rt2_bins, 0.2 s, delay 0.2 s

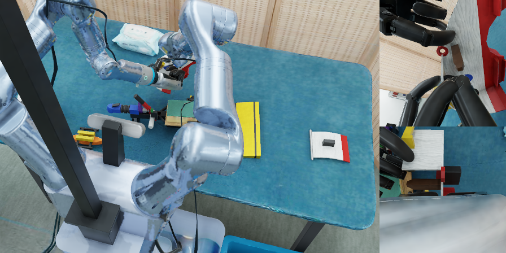R 536 -28 212, -3 26 -97, 99 16 1, 11, tips -5 100 107, -24 110 136, -25 80 84, -39 82 69, -57 80 62. L 492 16 203, 92 38 -10, 8 -42 -90, 2, tips 21 96 104, 53 102 133, 46 80 85, 53 84 62, 67 80 48. Camera -353 -277 1058, 57 15 -80, 27 -96 1

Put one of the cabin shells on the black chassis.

0 128 128 128 128 128 128 255 128 128 128 128 128 128 128 128 128 128 128 128 128 128 128 128 128 128 128 128 128 255 128 128 128 128 128 128 128 128 128 128 128 128 128 128 128
